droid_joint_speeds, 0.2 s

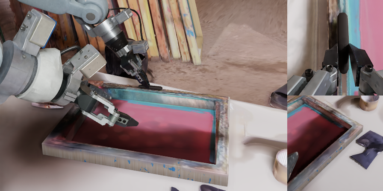R joints -115 72 28 122 13 -14 3, 292 -215 222, 79 11 -60, 12 -99 -2, 101. L joints 50 -64 2 -69 -12 31 22, 517 143 59, 45 -36 -82, -63 -78 1, 14. Camera 96 -715 558, 37 79 -49, 90 -43 0

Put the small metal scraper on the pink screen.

[0.00, 0.00, 0.00, 0.00, 0.00, 0.00, 0.00, 0.00, -0.27, -0.22, 0.09, 0.30, 0.05, 0.02, 0.00, 1.00]
